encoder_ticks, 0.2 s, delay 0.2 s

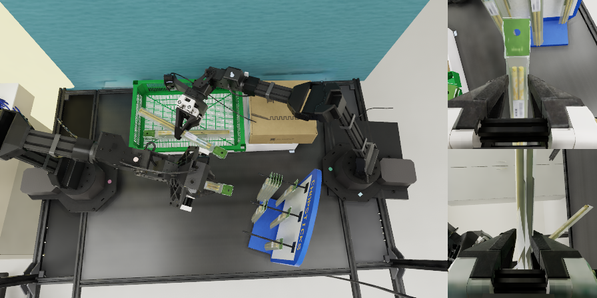R joints -22 40 -26 84 85 -12, 74 118 232, -85 52 -13, 10 -7 -99, 12. L joints -12 -11 21 0 34 10, -86 22 267, -15 -70 -70, -94 32 -12, 21. Camera -251 1 1032, 33 -1 -95, -4 -100 0
1797,2498,1753,2999,3016,1910,12,1917,1928,2282,2053,2440,2166,21

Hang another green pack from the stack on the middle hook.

1797,2498,1751,2997,3016,1910,0,1892,1928,2398,2055,2108,2121,0
